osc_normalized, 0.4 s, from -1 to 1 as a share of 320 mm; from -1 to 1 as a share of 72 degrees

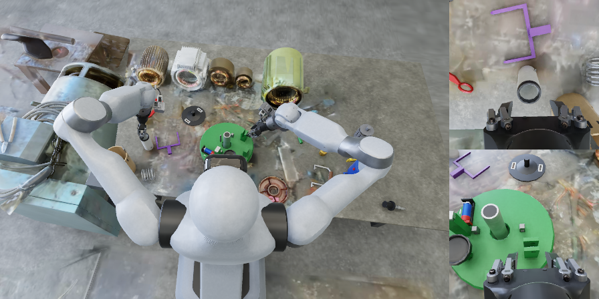R 534 -118 139, 26 43 -87, 85 -53 0, 47. L 508 405 144, -4 25 -97, -99 -11 1, 64. Camera -170 2 1291, 46 0 -89, 2 -100 1

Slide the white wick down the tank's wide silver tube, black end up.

[0.000, 0.000, 0.000, 0.000, 0.000, 0.000, -0.08, 0.005, -0.005, -0.017, 0.000, 0.000, 0.000, -0.45]
